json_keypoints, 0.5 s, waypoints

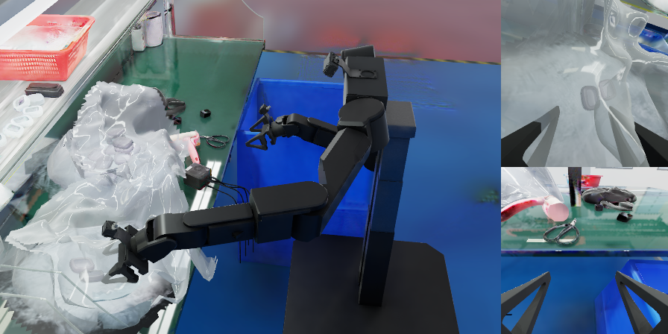R 368 -227 4, 92 0 -39, 1 -100 1, 99. L 559 676 193, 81 15 -56, 29 -94 17, 75. Camera 103 1563 1107, 12 -82 -56, -99 -15 0
{"right": {"points": [257.0, -227.1, 50.4, 367.3, -167.5, 3.3, 368.0, -286.8, 4.9]}, "left": {"points": [461.3, 658.4, 259.8, 572.6, 631.6, 200.4, 545.5, 720.8, 184.6]}}

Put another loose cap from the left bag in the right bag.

{"right": {"points": [256.9, -227.1, 50.4, 367.3, -167.1, 3.1, 367.9, -287.1, 4.8]}, "left": {"points": [483.8, 622.7, 283.4, 576.9, 605.0, 195.7, 559.3, 698.0, 210.5]}}
